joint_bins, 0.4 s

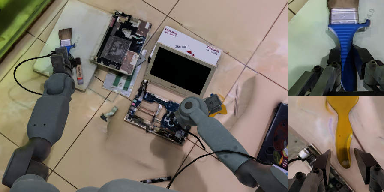R joints -32 72 -39 66 114 13 68, 450 -149 28, 20 -23 -95, -75 -66 0, 37. L joints 49 -68 -20 -49 -38 17 -12, 570 457 38, 64 26 -72, 38 -92 1, 18. Camera 97 15 1467, 25 6 -97, 23 -97 0

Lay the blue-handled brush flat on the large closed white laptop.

127 131 128 119 128 127 122 91 130 129 127 123 127 131 128 80
